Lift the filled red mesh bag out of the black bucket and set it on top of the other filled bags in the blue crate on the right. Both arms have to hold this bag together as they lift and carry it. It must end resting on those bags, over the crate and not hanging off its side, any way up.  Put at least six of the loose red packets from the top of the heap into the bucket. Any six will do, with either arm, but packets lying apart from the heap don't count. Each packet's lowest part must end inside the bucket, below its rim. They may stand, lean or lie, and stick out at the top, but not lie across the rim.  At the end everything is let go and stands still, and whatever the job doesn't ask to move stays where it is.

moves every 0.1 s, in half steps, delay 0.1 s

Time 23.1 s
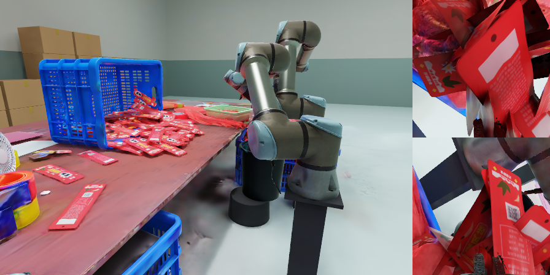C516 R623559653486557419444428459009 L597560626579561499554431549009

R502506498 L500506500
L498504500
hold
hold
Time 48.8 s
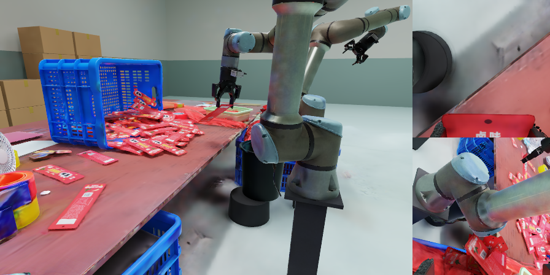C516 R712488634425557466435428523088 L525542522492600498411492456067

L603428477476524479490
L603430477474524481490
L601430477474524481490
L601430477474526481490
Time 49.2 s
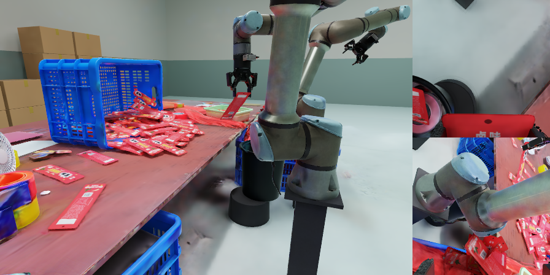C516 R712488634425557466435428523088 L545529518503598482404498471067

L601432477474524479490
L566458487483516486490
L527482495494506495490
hold
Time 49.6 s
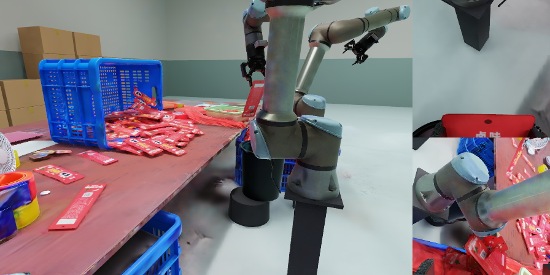C516 R712488634425557466435428523088 L557520515510595470402504482067

hold
hold
hold
L504516515498500500490
L517566546496502500490
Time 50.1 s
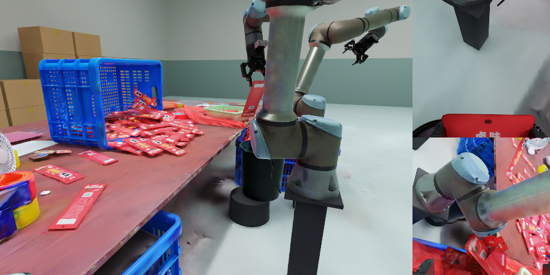C516 R712488634425557466435428523088 L557521515509595471402504482067

L535638584490502499490
L555706603486504500490
L570754598484504500490
L579778573484504502490
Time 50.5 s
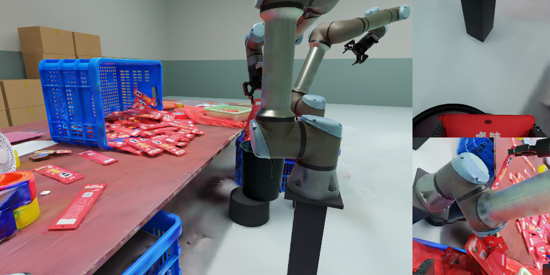C516 R712488634425557466435428523088 L566553532508593464401502484067

L578780539484504502490
L570752506484504502490
L554702486486502502490
L532630481490500501490
